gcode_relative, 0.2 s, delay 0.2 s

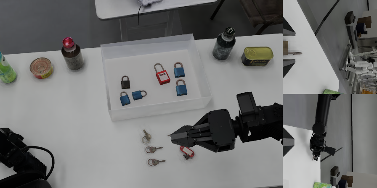R 353 -52 260, 2 96 -27, 100 -2 0, 0. L 494 471 31, 62 67 -41, 73 -68 0, 42. Camera 142 55 870, 48 -5 -88, -11 -99 0

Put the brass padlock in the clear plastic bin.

T2 G91 G1 X0.1 Y-0.2 Z-0.8 A0.1 B-0.1 C-0.2 S17.7
